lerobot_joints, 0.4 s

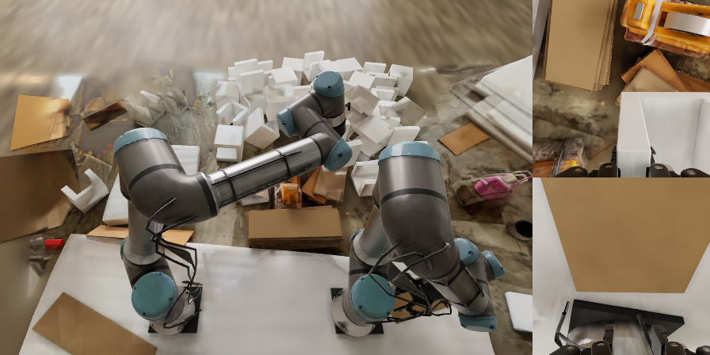R joints -11 -96 144 -94 -110 -200, 19 -433 113, -21 69 -69, -96 -29 0, 36. L joints 30 -71 76 -112 -94 14, 455 -241 369, 9 -28 -95, 96 27 1, 20. Camera -192 13 1129, 57 -2 -82, 0 -100 2
{"right_j1.pos": -11.3, "right_j2.pos": -96.5, "right_j3.pos": 143.6, "right_j4.pos": -94.4, "right_j5.pos": -109.7, "right_j6.pos": -199.9, "right_grip.pos": 41, "left_j1.pos": 30.4, "left_j2.pos": -70.9, "left_j3.pos": 76.2, "left_j4.pos": -112.2, "left_j5.pos": -94.4, "left_j6.pos": 14.4, "left_grip.pos": 23}

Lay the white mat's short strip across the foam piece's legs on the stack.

{"right_j1.pos": -11.7, "right_j2.pos": -96.0, "right_j3.pos": 145.0, "right_j4.pos": -96.5, "right_j5.pos": -110.0, "right_j6.pos": -200.2, "right_grip.pos": 41, "left_j1.pos": 30.4, "left_j2.pos": -70.9, "left_j3.pos": 76.2, "left_j4.pos": -112.2, "left_j5.pos": -94.4, "left_j6.pos": 14.4, "left_grip.pos": 0}
